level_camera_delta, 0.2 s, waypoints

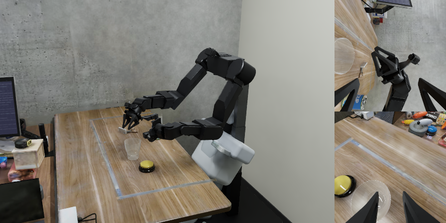R -229 690 1633, -43 60 -68, -85 0 53, 37. L -122 645 1548, -80 4 59, -6 -100 -1, 92. Camera 870, 0 34 94, 100 0 0

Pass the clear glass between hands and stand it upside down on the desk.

R489522485517500490501 L500500500500500500499
